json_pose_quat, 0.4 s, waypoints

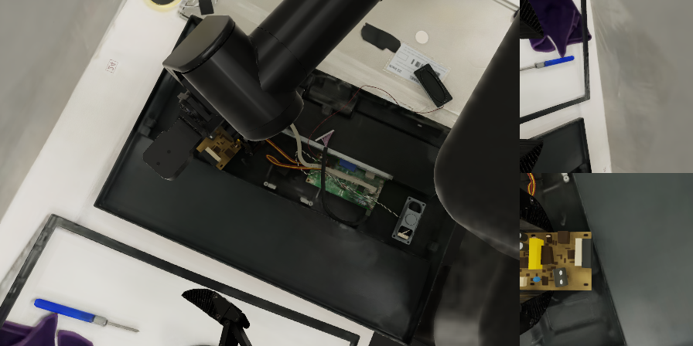R 323 -78 16, -1 -3 -100, 96 -29 0, 63. L 272 226 190, 81 -12 -57, -16 -99 -3, 105. Camera 178 127 980, 8 -16 -98, -91 -42 0
{"right": {"position": [0.323, -0.078, 0.016], "rotation": [0.011, 0.802, 0.597, -0.014], "gripper": 0.063}, "left": {"position": [0.272, 0.226, 0.190], "rotation": [0.026, 0.883, -0.077, 0.463], "gripper": 0.105}}

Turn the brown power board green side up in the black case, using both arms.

{"right": {"position": [0.320, -0.074, 0.058], "rotation": [-0.061, 0.794, 0.600, 0.074], "gripper": 0.022}, "left": {"position": [0.273, 0.185, 0.190], "rotation": [0.126, 0.846, -0.169, 0.489]}}
